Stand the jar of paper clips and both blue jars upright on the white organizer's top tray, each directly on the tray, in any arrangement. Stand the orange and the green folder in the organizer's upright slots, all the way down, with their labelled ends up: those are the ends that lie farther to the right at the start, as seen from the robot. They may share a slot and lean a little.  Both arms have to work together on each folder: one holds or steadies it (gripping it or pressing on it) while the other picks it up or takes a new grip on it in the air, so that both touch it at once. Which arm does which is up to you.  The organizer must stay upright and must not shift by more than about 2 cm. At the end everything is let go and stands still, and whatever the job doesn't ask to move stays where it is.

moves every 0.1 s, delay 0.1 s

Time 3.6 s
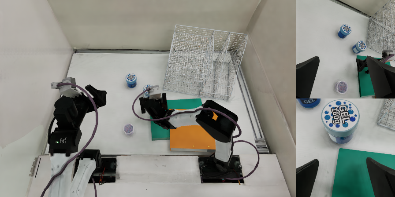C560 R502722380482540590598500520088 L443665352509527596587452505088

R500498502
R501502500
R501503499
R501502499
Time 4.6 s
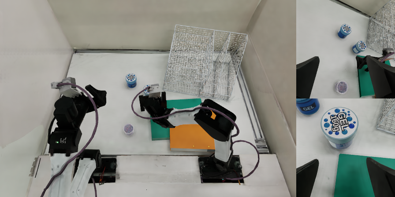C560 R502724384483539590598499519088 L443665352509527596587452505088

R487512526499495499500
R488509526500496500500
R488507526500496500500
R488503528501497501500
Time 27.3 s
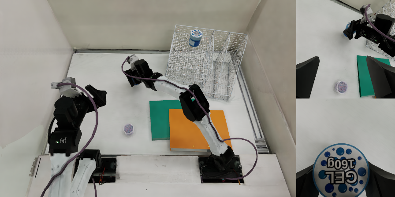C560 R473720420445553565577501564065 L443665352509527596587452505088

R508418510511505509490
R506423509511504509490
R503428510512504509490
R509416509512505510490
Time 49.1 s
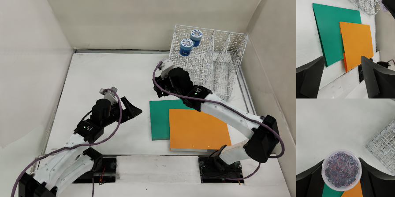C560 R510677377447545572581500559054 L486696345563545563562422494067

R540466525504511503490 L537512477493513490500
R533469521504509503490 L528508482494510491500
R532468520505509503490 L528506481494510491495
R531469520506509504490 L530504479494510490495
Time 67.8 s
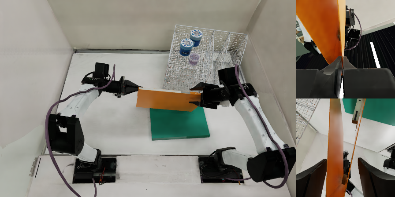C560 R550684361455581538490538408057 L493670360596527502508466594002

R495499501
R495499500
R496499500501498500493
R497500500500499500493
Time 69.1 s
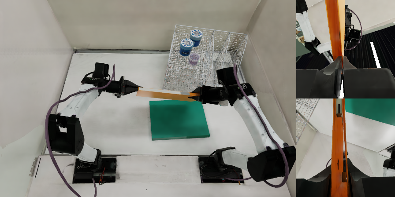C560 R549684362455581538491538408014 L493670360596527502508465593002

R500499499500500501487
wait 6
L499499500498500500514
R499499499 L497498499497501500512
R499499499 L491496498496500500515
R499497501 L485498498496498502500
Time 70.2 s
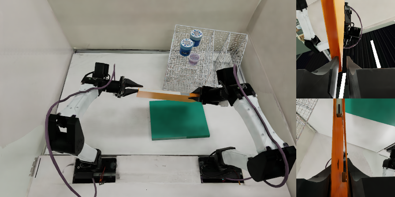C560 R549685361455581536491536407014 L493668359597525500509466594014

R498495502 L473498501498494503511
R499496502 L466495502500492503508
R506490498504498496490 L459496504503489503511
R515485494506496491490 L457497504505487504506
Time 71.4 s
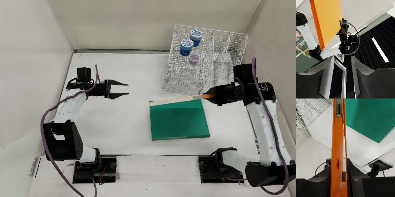C560 R564672355474584548516553416014 L478672360596523517499443582032

R530483491508495479490 L512540490524503511500
R530481493508495480490 L513544488522503512500
R531477494510495479490 L513547485522504512505
R532476494510495478490 L512547485523503512505
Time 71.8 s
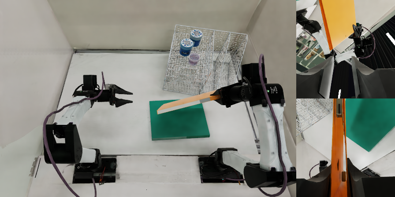C560 R572668353484584552529555421014 L482681355596524515507430571033

R531478494509495478490 L511546485523503512500
R532477495509495478490 L511547483524503512500
R533475495509495477490 L510547483525503512500
R530476496508496478490 L508544485524502511500
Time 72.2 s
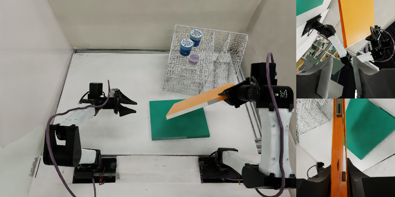C560 R578662351493581558542555428014 L486693348596527512515421559037

R530473497509495477490 L508545486525502512500
R531472497509495475490 L508545487527502512500
R529474498508496478490 L507540490525501511500
R531470501509496476490 L507541488526501510500
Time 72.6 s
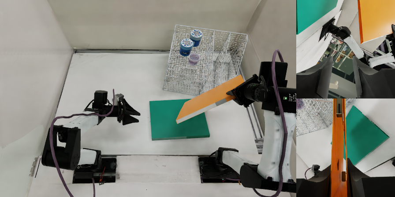C560 R585654349503576565557552437014 L489706339595531510524413543037

R532466502509495474490 L508541489528501509500
R528471503508497478490 L507534493524500508500
R528469506508496476490 L508532496524499507505
R529469508508495475490 L509530501524498506505
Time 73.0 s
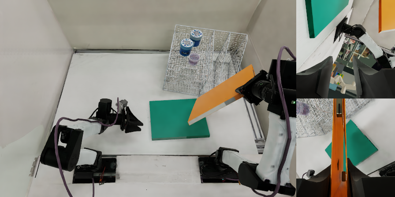C560 R590647349511569571569546445014 L492714333594532510528408526038

R530464512508494473490 L511536498520499507500
R531461514509494472490 L512537498517498506500
R530461522510492471490 L511529505515498505500
R529461529510490470490 L509523509513498504500
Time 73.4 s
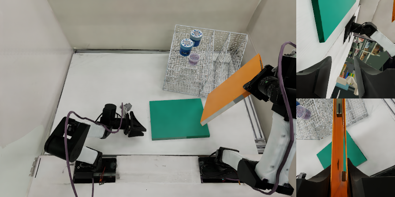C560 R594640350516563576581536454014 L495722329594533507532407517041

R530464540511490471490 L505513512511497503500
R529465548512490472490 L502509512510496503500
R526469546512491476490 L501506512510495503500
R525473549512493479490 L500507511509495504500
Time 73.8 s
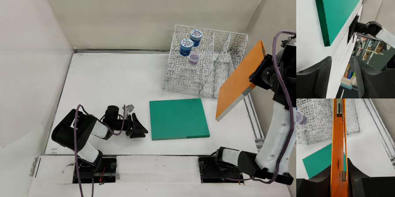C560 R600636361518558580593517466014 L497725329594533507531406513041

R523473550514493482490 L500508510507495504500
R523474554515494483490 L500509509506495505500
R521478548513495485490 L500508507505496504500
R521484550512496487490 L499507506504496503500
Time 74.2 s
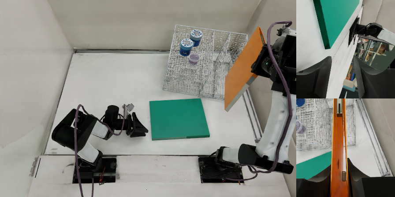C560 R603633371517551584596510475014 L497725331594533510532406510041

R521488551512497489490 L499505504502497502500
R522490555513497489490 L498504502
R520489548513499490490 L498502499
R519492548512499492490 L499502497
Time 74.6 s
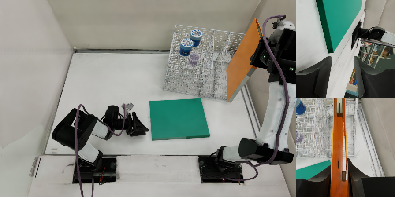C560 R607636385514547587598505482014 L497727332593535514534406507041

R519493547512500493490 L499501498
R520494548512501493490
R519495543511501494490
R518495537509502494490
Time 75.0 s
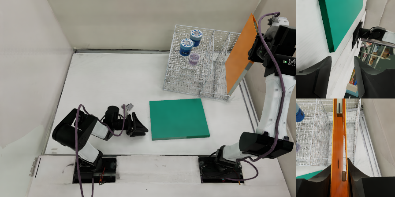C560 R609640394512545589599505484014 L497727332593535514535407508041

R517493531509502494490
R516491527509503494490
R516491525509503495490
R515491522508503495490
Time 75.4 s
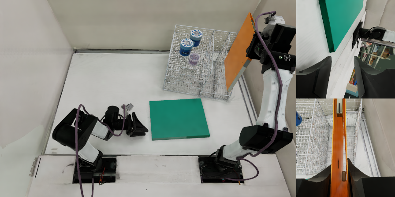C560 R610643401511544589599504485014 L497727332593535514535407508041

R515491521508503495490
R514490518507504495490
R514491517507504495490
R514491516506504495490
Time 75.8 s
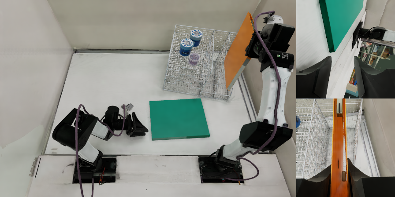C560 R611645404511544589599505485014 L497727332593535513535407508041

R515492516506505495490
R514490514506505495490
R514488512507505495490
R513486510507505495490
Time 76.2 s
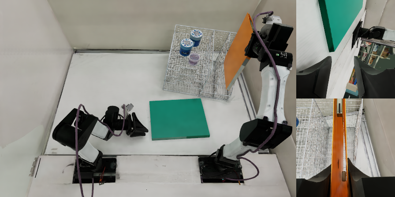C560 R612647406511545589599505485014 L497727332593535513534406508041

R513485510508504495490
R512485509507504495490
R512485509507504495490
R511486508507504495490
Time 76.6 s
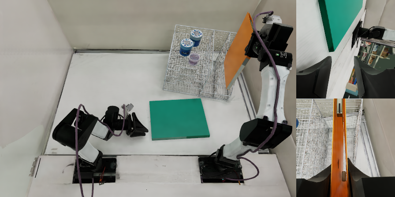C560 R612646407512543589599504485014 L497727332593535513534406508041

R510488507506504496490
R508491505504503497490
R505496503
R502499501
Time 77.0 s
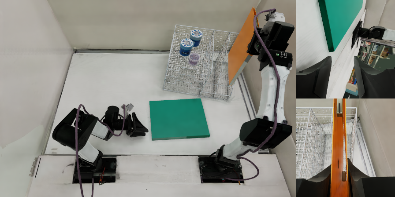C560 R615643408516538591598502482014 L497727332593535513534406508041

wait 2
R498499499
R498499499
R498499499
R498499499
R498499499
R498499499
R498499499
R502496509502500500490 L503501501
R506494519505501499490 L506503502
R506489522509501499490 L509505504501501500500
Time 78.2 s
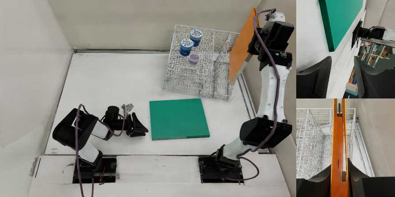C560 R615644409517538591598501481014 L497727331593536512535407510041

R505485521512500498490 L512504506
R505497514512500499490 L512502509504501499500
R504514509510500499490 L512501510505500499500
R502535505505500502490 L509499510505499499500
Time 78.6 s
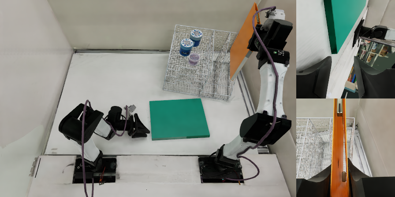C560 R617644415517532593598501481014 L499730331593536509535407511041

R501538502503500503490 L507498508505499499500
R500524501504500503490 L505497506505498499500
R501516500506499503490 L504497506504498500500
R503512500507499503490 L504498505504499500500
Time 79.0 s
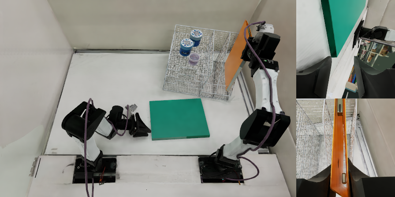C560 R618663416517539591598502481014 L501730332593536509535407510041

R505514499506499504490 L504498505504499500500
R507519499504500504490 L504498505503499500500
R506521498501500504490 L503498503
R506522496500501503490 L502499502
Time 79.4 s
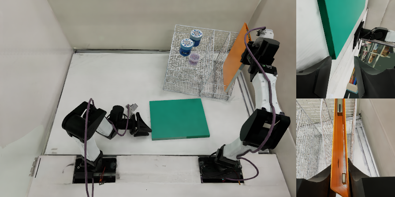C560 R619667415515536592598505482014 L502730333593536510535407508041

R503515497
R501512497 L502500501
R501510497
R501510497
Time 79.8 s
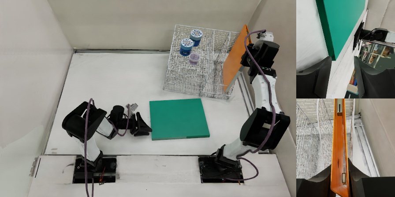C560 R620669415515535592598506482014 L502730333593536511535407508041

R501510497
R500510497 L501501500
R500509497 L504501500
R500508497498501502490 L507502500
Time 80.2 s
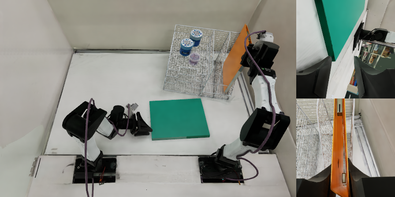C560 R620669415515534593598506482014 L502730333593536511535407508041

R500507497497501502490 L509502500
R500507497497501501490 L509502501
R499507497497500501490 L509501502
R499506497 L509501503
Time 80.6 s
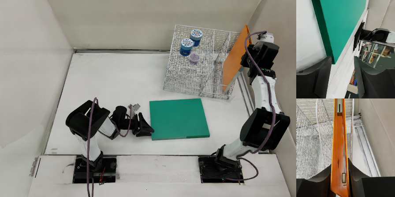C560 R621669415515534593598507481014 L505731333593536510535407508041

R499506497 L509501503
R499506498 L509502502
R499506498 L509501502
R499506498 L509501502
